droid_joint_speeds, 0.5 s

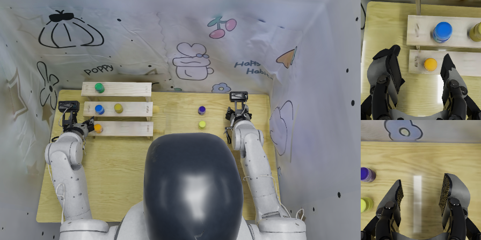R joints -76 -74 78 -102 -78 15 54, 524 -236 110, 76 -1 -64, 0 -100 1, 55. L joints 86 -78 -109 -117 69 -10 -68, 455 379 187, 74 1 -67, 2 -100 1, 54. Camera 28 10 1288, 36 -1 -93, -1 -100 0

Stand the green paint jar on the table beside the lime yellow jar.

[0.00, 0.00, 0.00, 0.00, 0.00, 0.00, 0.00, 0.55, -0.58, 0.00, 0.31, 0.29, 0.14, 0.15, -0.18, 0.55]
